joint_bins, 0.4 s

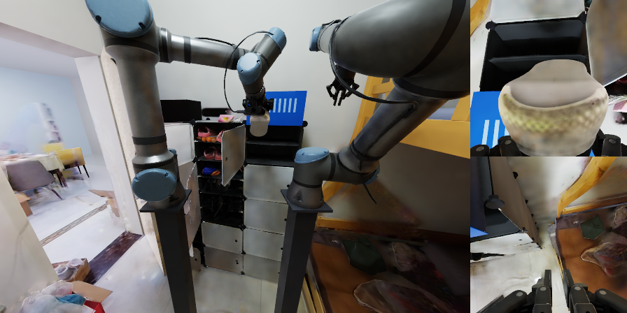R joints -106 -51 -107 -94 89 5, 224 -518 427, 31 -13 -94, -37 -93 0, 16. L joints -161 -90 -93 -215 -136 -31, 209 -121 385, 85 -26 -45, 29 96 -1, 67. Camera -562 6 387, 95 0 -30, 0 -100 0

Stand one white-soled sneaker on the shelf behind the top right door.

128 128 128 128 128 128 46 123 122 90 195 147 156 80
